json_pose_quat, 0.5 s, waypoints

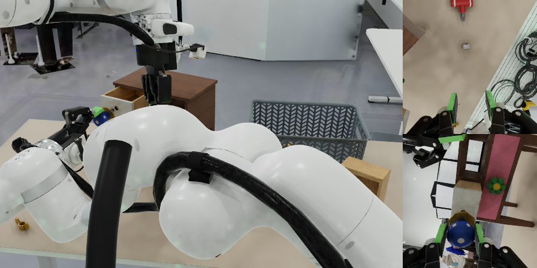R 526 207 198, 93 -35 12, 7 -14 -99, 39. L 501 60 230, -29 -11 -95, -81 -51 30, 42. Camera -410 -157 671, 88 12 -46, 13 -99 0
{"right": {"position": [0.526, 0.207, 0.198], "rotation": [0.393, -0.407, 0.526, -0.635], "gripper": 0.039}, "left": {"position": [0.501, 0.060, 0.230], "rotation": [0.121, 0.863, -0.481, -0.099], "gripper": 0.042}}

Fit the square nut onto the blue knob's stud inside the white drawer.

{"right": {"position": [0.528, 0.209, 0.195], "rotation": [0.390, -0.404, 0.526, -0.639], "gripper": 0.000}, "left": {"position": [0.475, 0.002, 0.097], "rotation": [0.000, 0.865, -0.498, -0.057]}}
